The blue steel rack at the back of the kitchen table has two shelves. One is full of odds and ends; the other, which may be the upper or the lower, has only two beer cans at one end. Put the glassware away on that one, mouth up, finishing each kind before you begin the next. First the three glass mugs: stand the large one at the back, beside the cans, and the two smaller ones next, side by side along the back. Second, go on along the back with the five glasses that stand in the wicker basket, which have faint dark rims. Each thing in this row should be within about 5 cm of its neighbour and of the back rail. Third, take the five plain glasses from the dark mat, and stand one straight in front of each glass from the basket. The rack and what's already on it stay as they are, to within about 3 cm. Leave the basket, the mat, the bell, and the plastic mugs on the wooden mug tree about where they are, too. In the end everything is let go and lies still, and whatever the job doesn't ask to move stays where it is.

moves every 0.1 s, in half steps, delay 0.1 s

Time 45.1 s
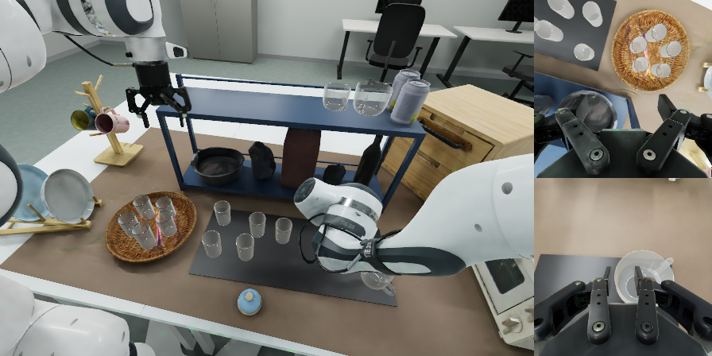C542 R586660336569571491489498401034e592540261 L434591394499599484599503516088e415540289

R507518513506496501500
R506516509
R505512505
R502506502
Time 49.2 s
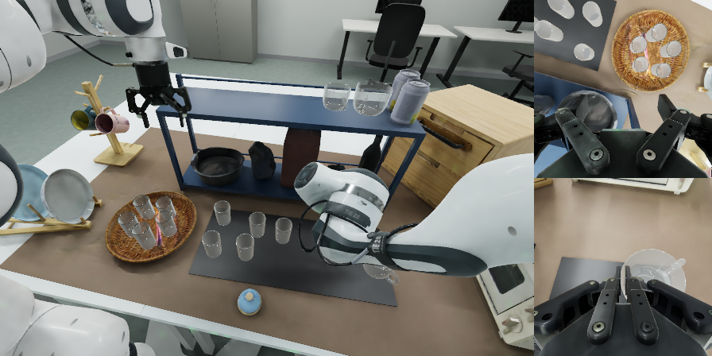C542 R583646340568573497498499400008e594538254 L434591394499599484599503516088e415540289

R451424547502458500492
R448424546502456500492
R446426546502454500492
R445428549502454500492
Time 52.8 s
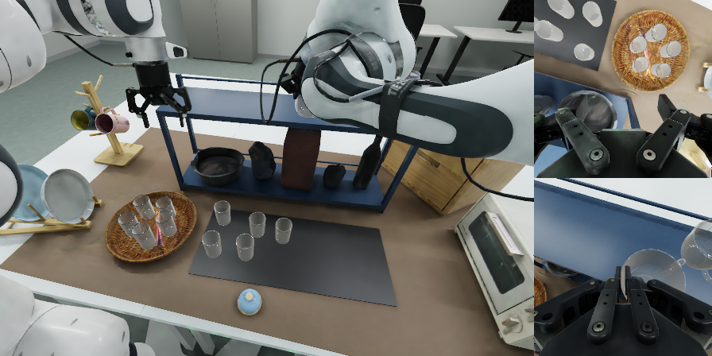C542 R525568409484575564597499524008e592542265 L434591394499599484599503516088e415540289

R500504613509480504492
R495508593507484505492
R492514579507486505492
R488518568507488505492
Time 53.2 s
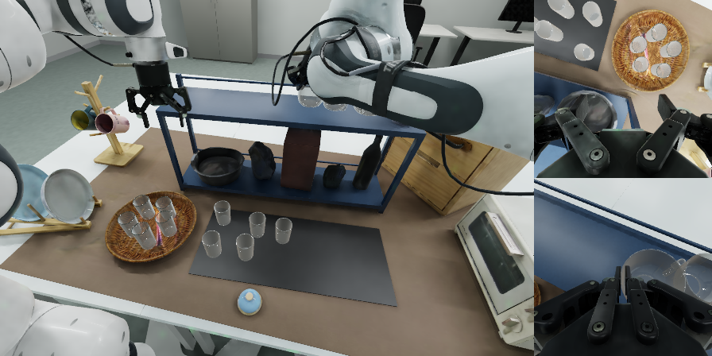C542 R527569421478574564594499533008e592545274 L434591394499599484599503516088e415540289

R490520557507492505492
R490524549505494505492
R490526541505496503492
R490526537505496503492
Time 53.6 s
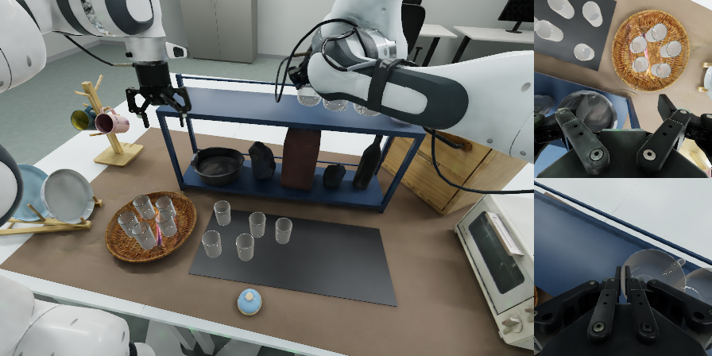C542 R527571425476574563593499537008e592548278 L434591394499599484599503516088e415540289

R491526533505498503492
R490528529505498505492
R491526526505500505492
R490526522505500503492
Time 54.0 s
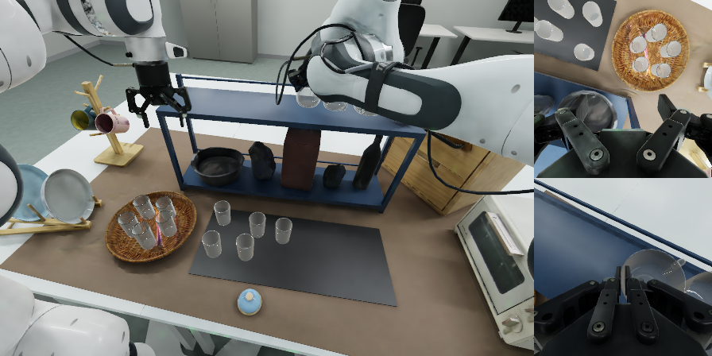C542 R527573426475574563593500538008e592548279 L434591394499599484599503516088e415540289

R492522520
R494520518
R494516518505500503492
R494516518505500503492
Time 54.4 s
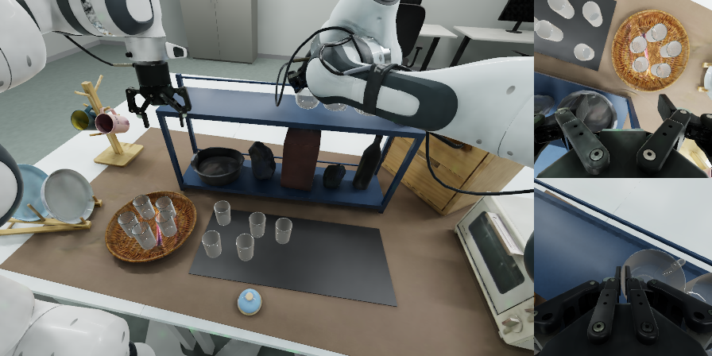C542 R527574427475574563593500538008e591549280 L434591394499599484599503516088e415540289

R494516518505500503492
R494516518
R495516515
R498514511
R501506504
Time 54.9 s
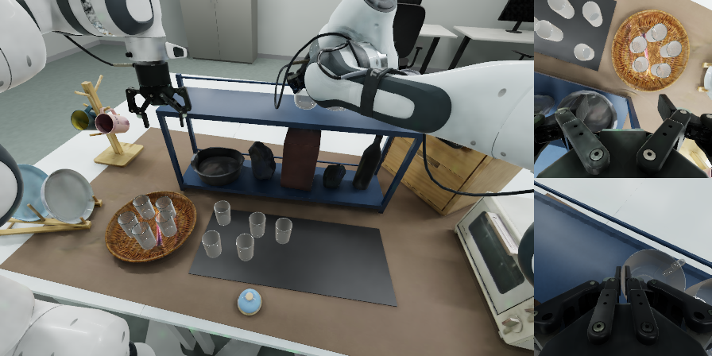C542 R526575429474572564593500538008e591549281 L434591394499599484599503516088e415540289

R502504498
R501504496
R501504496
R501504496
R501504496
R501504496
R501504496
R501504496
R501504496
R501504496500502498514 L500500500500500500481
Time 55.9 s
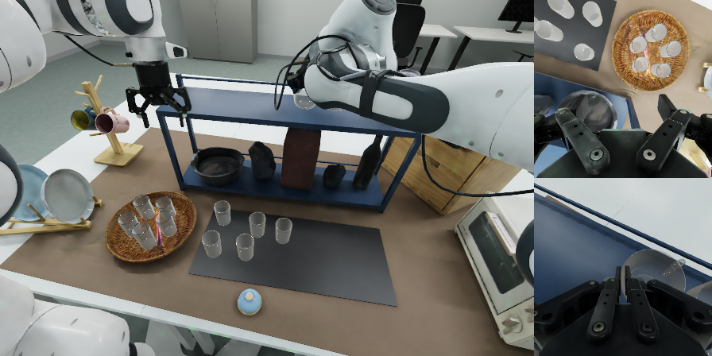C542 R526575429473572564593500538008e591550281 L434591394499599484599503516088e415540289

R501504496500502498514 L500500500500500500481
R502504498500502498514 L500500500500500500481
hold
R502492502
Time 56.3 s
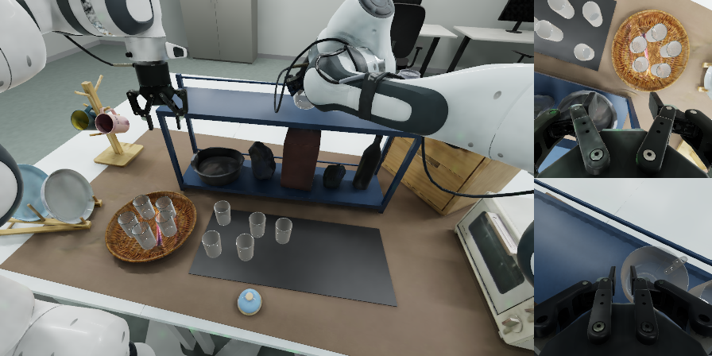C542 R526577429474572564592499538021e591549281 L434591394499599484599503516069e415540289

R502492500
R502494500
R500494500
hold
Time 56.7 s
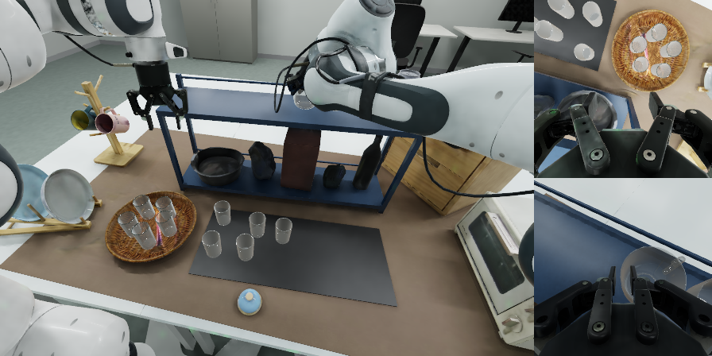C542 R526576429474572565593500537021e591549280 L434591394499599484599503516069e415540289

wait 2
R504488491
R508476480
R519462463
R526452447496500501500
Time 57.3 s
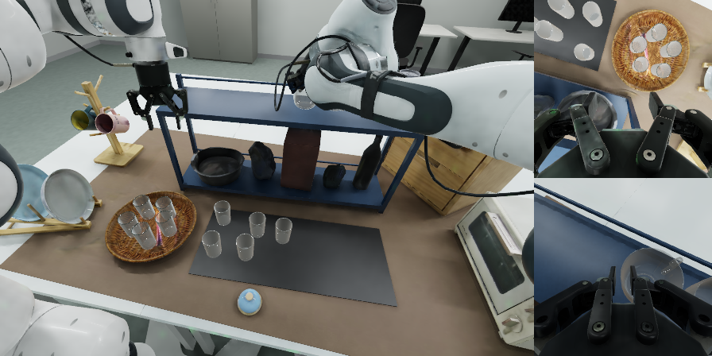C542 R527572427475571566593499537021e592547277 L434591394499599484599503516069e415540289

R543458432492502500500
R555466423489504498500
R568482418487506497500
R574494417485508497500
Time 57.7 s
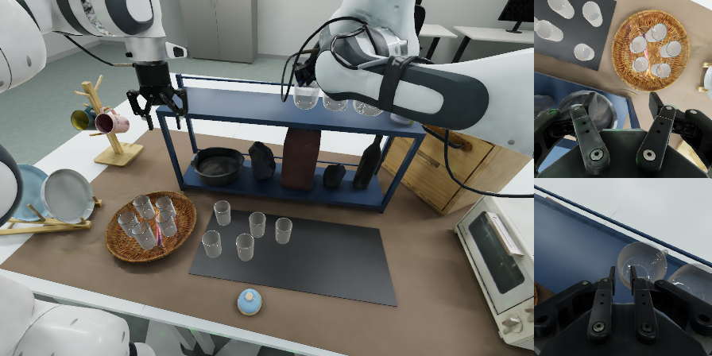C542 R533565420477572565594499535021e594544270 L434591394499599484599503516069e415540289

R577506418483508497500
R577510420483508497500
R577514422483508497500
R575516423484508499500
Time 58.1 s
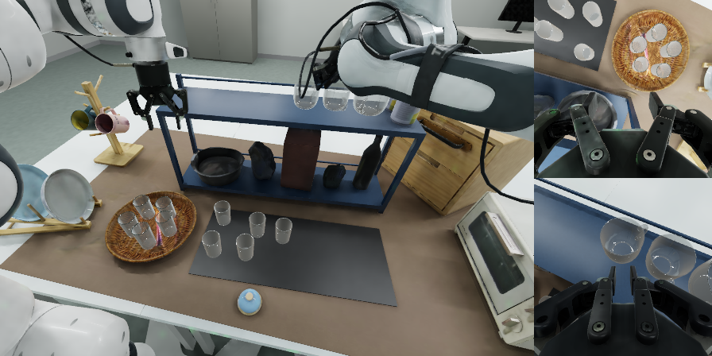C542 R544565410482577561596499529021e597539260 L434591394499599484599503516069e415540289

R575518423484508499500
R574518423485508499500
R574516425485508499500
R572516425485508499500
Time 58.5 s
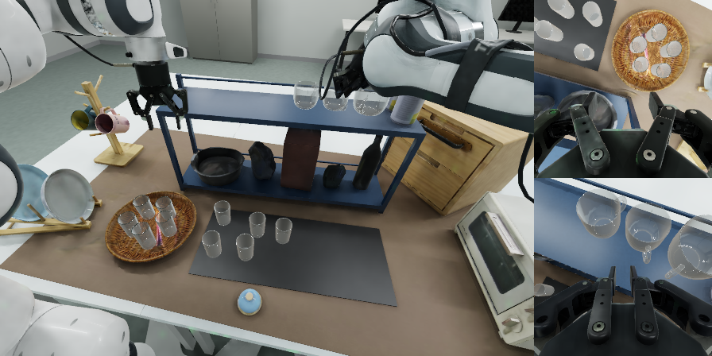C542 R556567401487581557597499523021e600537251 L434591394499599484599503516069e415540289

R570516426484510499500 L484514499502506500500
R570514426484510499500 L467528497504512499500
R568514428484510499500 L451548498510526500500
R567512430486510501500 L438564499514536499500
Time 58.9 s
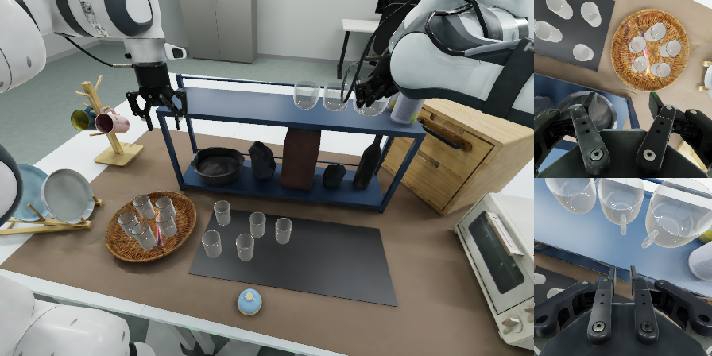C542 R568569391493585552599498517021e602536242 L432594395499599485599502512069e415539288

R565512431486510501500 L436572495518544498500
R565512431486510503500 L437576491520548498500
R565512433486512503500 L438578487522550497500
R565512433486512503500 L441580484524550497500
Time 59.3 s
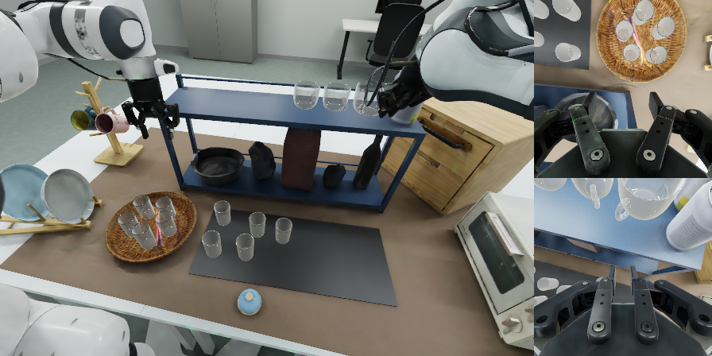C542 R582571381497588547600498509021e604536234 L423605397499600494599500488069e413539282

R563512433486512503500 L445582481525550495500
R564510435484512503500 L449584480525550495500
R562510436486512503500 L452586477527546492500
R562508438486510503500 L458586476529544490500
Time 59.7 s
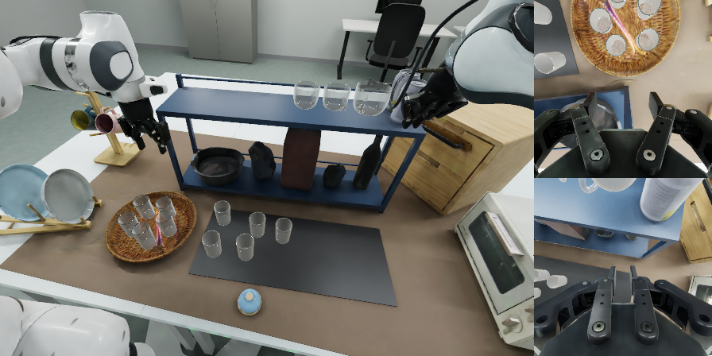C542 R592573373500591541600499502021e605536228 L416615398501600503595500468069e411539276

R562508438486510503500 L463586471530542487500
R562508438486510503500 L469584468531540483500
R562508438486510503500 L472582463533536481500
R562508438488510503500 L475580458534534478500
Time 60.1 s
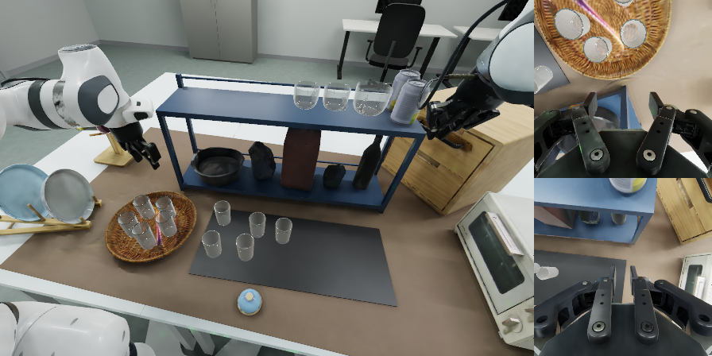C542 R603575364502594535600500494021e605537223 L409628397509598515587500450069e408539269

R565508439488510503500 L478576454534530476500
R561506442490508502500 L482572453534526476500
R544502456492504500500 L494550460527520482500
R537500461494502499500 L499538467523516485500
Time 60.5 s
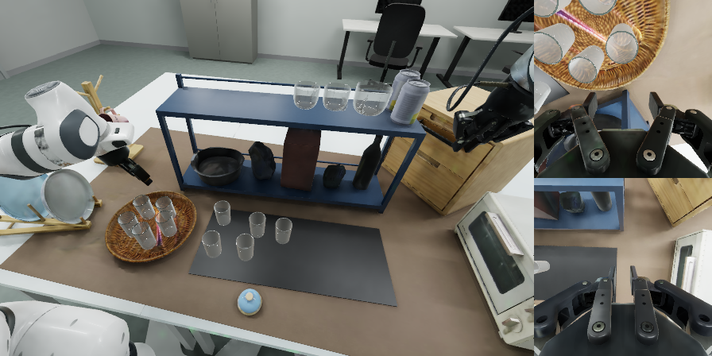C542 R613577355503595530599501486021e606538218 L403640392521594527580499440069e404540263

R532500467493500497500 L505526474519512486500
R533500471493498497500 L504522481517510486500
R529498475496498499500 L503520483516508488500
R526496478 L503516485514506489500
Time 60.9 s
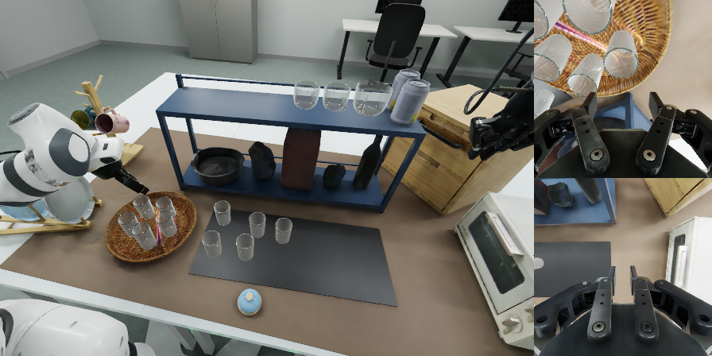C542 R618578351504596527599501483021e606538215 L402644389527591532577500436069e401541260

R521496481498494498500 L506512489512506491500
R517494484497494497500 L506508491510504492500
R514494487497494497500 L507508492511504494500
R514494487497492497500 L507506492509504494500
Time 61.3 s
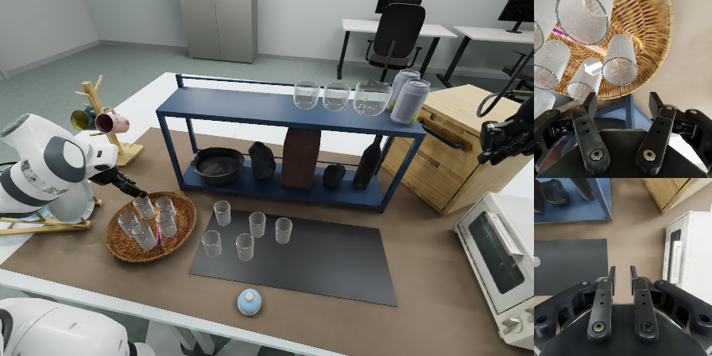C542 R621578348504596527598501482021e606539213 L400646388530589534576500435069e399542259

R514494487498492498500 L507508492509502494500
R512494489498492498500 L507504492509502494500
R507492494498492498500 L509502494507502494500
R502492498498492498500 L511500494507502494500
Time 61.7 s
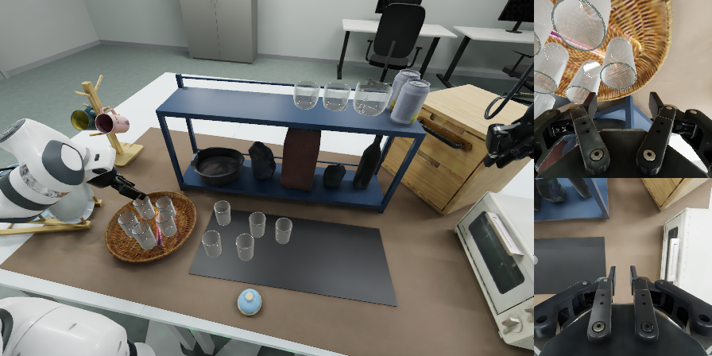C542 R623578346503596526598501482021e606539212 L400647388531588535576500434069e398542259

R500492500498492498500 L511498496507502494500
R498492500500494498500 L513496495505502497500
R498490502500494498500 L511496496505502497500
R498490502500494498500 L511496496
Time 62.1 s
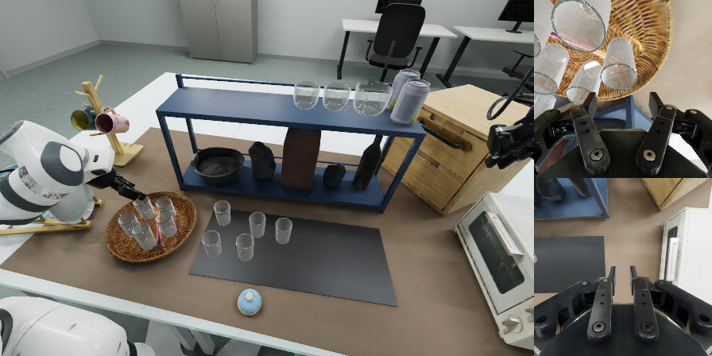C542 R624578346504596526599501484021e606539212 L400647388532587536575500434069e398543258

R498492502 L507498496
R497492503 L503500497
R497492503
R497494505
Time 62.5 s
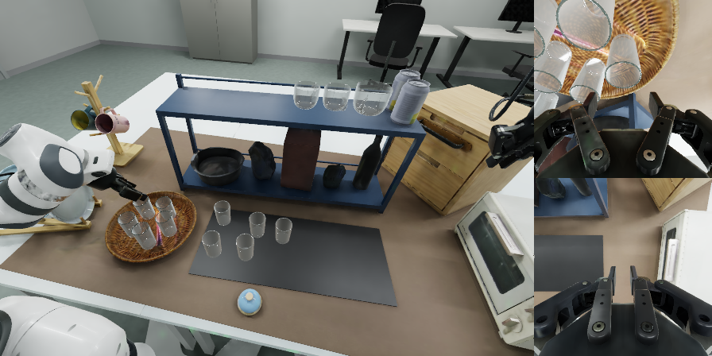C542 R624578346504596526599500485021e605539212 L401647387533587538575500434069e397543257

R497498505
R497500505
R499502504
R499502504
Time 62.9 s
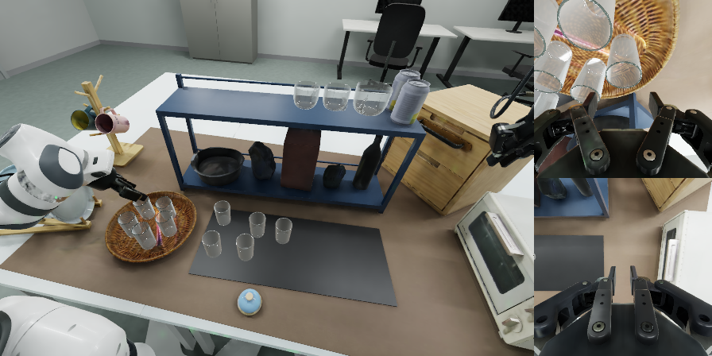C542 R623577346504596526599500485021e605539212 L401647387533586538575500434069e397543256

hold
hold
hold
hold
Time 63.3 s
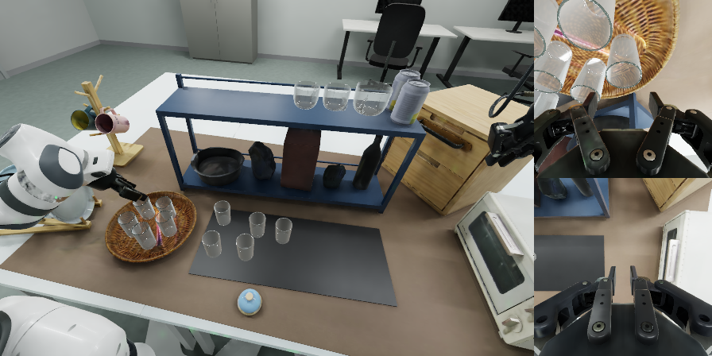C542 R623577346504597526599500485021e605539213 L401647387533586538575500434069e397543257

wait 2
L498512502
L498524502
L498540500
L500552498
L500544498
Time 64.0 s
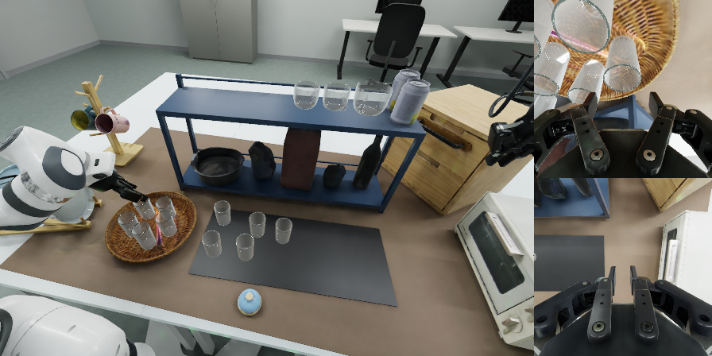C542 R623577346504597526599500485021e605539213 L401650387533586538575500434069e397542259

L500542498
L500534498
L500530498
L501528496
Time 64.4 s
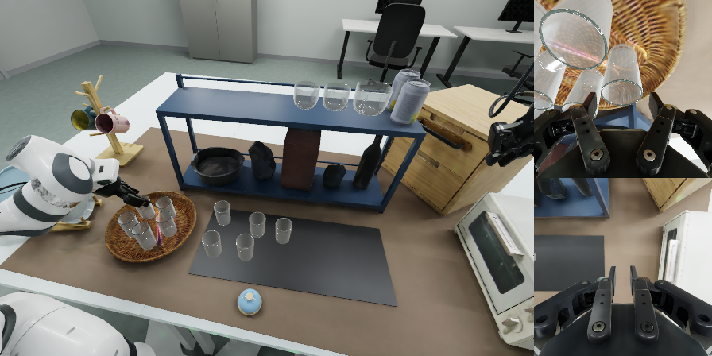C542 R623577346504597526599500485021e605539213 L401656388533587537575500434069e396542263

L501526496
L502524498
L502524498
L502522498
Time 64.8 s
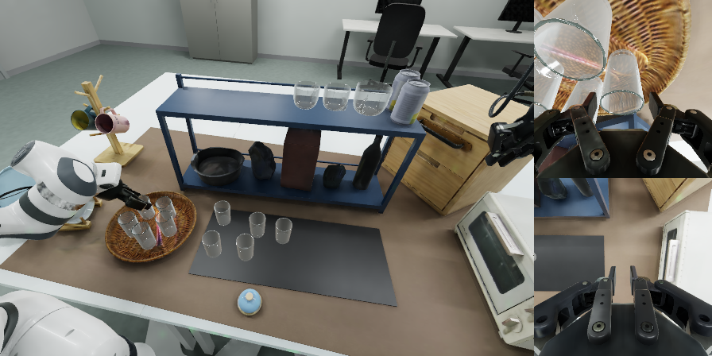C542 R623577346504597526599500485021e605539213 L401659388533587537575500434069e396541266

L501518496
L501512496
L501506496
L502504498
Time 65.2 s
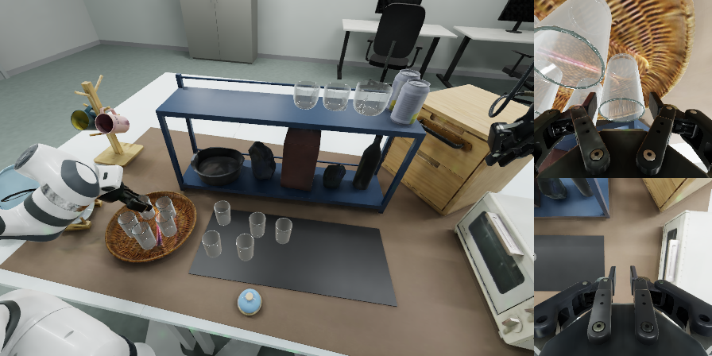C542 R623577346504597526599500485021e605539213 L401660388533587537575500434069e396541267

L502502498
L502502498
hold
hold
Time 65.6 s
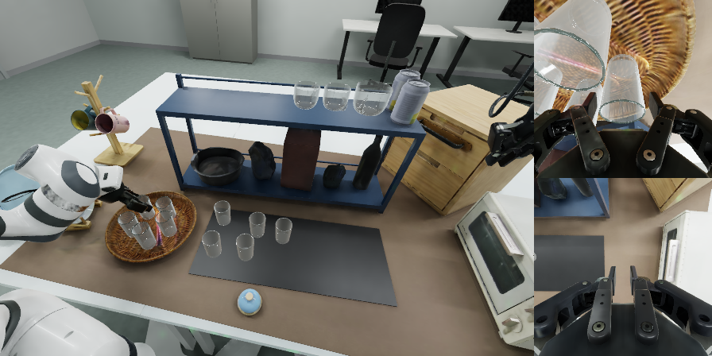C542 R623577346504597526599500485021e605539213 L401661387533587537575500434069e396541267

hold
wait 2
L500498500500500500460
L500498500500500500460
L500498500500500500460
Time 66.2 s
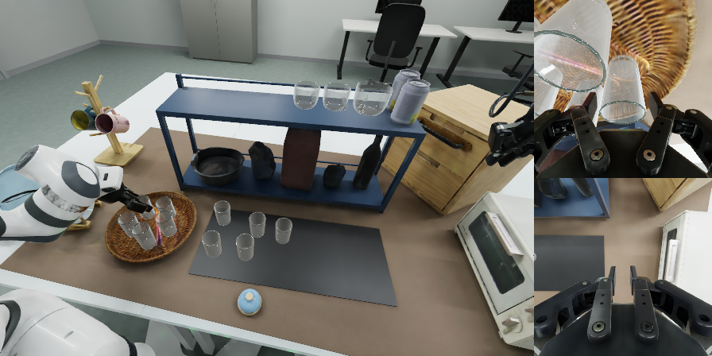C542 R623577346504597526599500485021e605539213 L401661387533587537575500434054e396541267

L500498500500500500460
L500498500500500500460
L500498500500500500460
L500498500500500500460
